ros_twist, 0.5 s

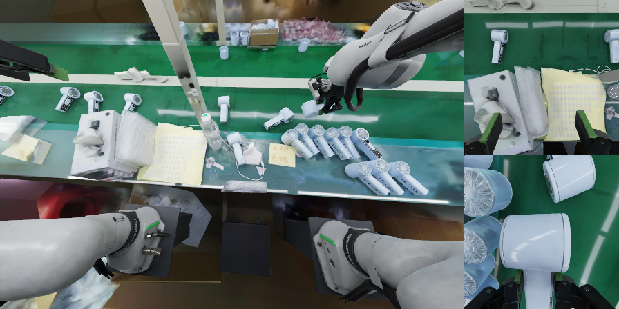R 543 -348 83, 1 2 -100, 97 24 1, 38. L 352 451 389, 48 1 -88, 3 -100 0, 91. Camera 108 7 597, 35 5 -94, 7 -100 -3

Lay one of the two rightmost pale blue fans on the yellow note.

right_twist: {linear: {x: -0.175, y: 0.152, z: 0.012}, angular: {x: 0.00, y: 0.02, z: -1.19}}
right_gripper: {position: 0.000}
left_twist: {linear: {x: 0.000, y: 0.000, z: 0.000}, angular: {x: 0.00, y: 0.00, z: 0.00}}
left_gripper: {position: 0.091}
